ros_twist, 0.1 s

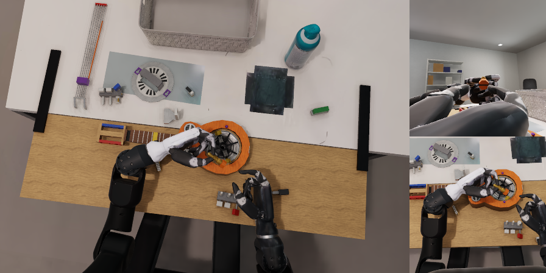R 383 -103 163, 35 81 47, 92 -39 -2, 27, tips -16 94 167, -16 145 178, -33 104 137, -39 104 115, -53 104 115. L 427 -34 185, -50 -76 41, 87 -45 22, 8, tips 42 113 145, 40 154 143, 50 116 106, 63 116 91, 86 113 82. Camera 297 -33 1038, 20 3 -98, 14 -99 0

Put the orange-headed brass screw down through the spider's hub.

right_twist: {linear: {x: 0.004, y: 0.021, z: 0.008}, angular: {x: 0.10, y: 0.02, z: -0.02}}
right_gripper: {position: 0.033}
right_thumb: {thumb_x: 0.000, thumb_y: 0.000, thumb_z: 0.000}
right_index: {index_x: 0.000, index_y: 0.000, index_z: 0.000}
right_middle: {middle_x: 0.000, middle_y: 0.000, middle_z: 0.000}
right_ring: {ring_x: 0.000, ring_y: 0.000, ring_z: 0.000}
right_little: {little_x: 0.000, little_y: 0.000, little_z: 0.000}
left_twist: {linear: {x: -0.018, y: 0.002, z: 0.004}, angular: {x: -0.11, y: 0.03, z: -0.01}}
left_gripper: {position: 0.000}
left_thumb: {thumb_x: 0.000, thumb_y: 0.000, thumb_z: 0.000}
left_index: {index_x: 0.000, index_y: 0.000, index_z: 0.000}
left_middle: {middle_x: 0.000, middle_y: 0.000, middle_z: 0.000}
left_ring: {ring_x: 0.000, ring_y: 0.000, ring_z: 0.000}
left_little: {little_x: 0.000, little_y: 0.000, little_z: 0.000}
